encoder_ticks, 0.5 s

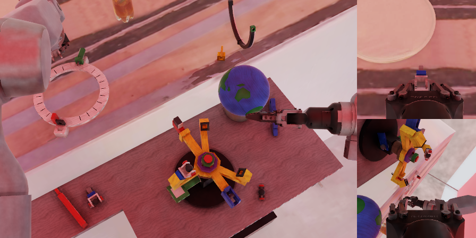R joints 14 49 -85 65 -71 27 68, 520 -60 120, -8 99 -15, -52 9 85, 62. L joints 141 74 -14 -56 150 26 -13, 680 494 11, 33 27 -90, 66 -75 1, 28. Camera 99 29 882, 45 8 -89, 18 -98 0
2209,2603,1080,2782,1235,2352,2825,62,3647,2895,1892,1412,3759,2340,1900,28

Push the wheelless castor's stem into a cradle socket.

2209,2603,1080,2782,1235,2352,2825,62,3526,2932,1900,1293,3777,2353,1894,0
